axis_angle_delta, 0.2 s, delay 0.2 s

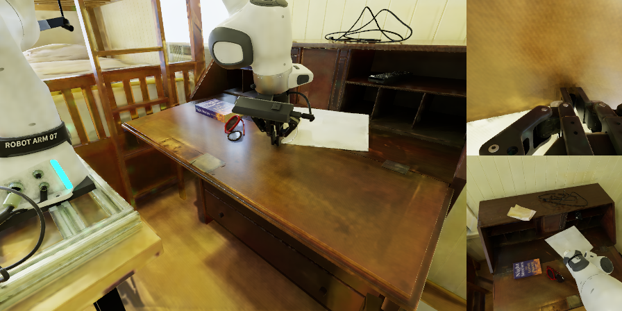R 475 -303 14, 27 6 -96, -19 98 1, 13. Camera -37 -623 299, 63 61 -49, 68 -73 -3

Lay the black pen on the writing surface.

position: -1.3 -0.3 1.3; gripper: 0.0
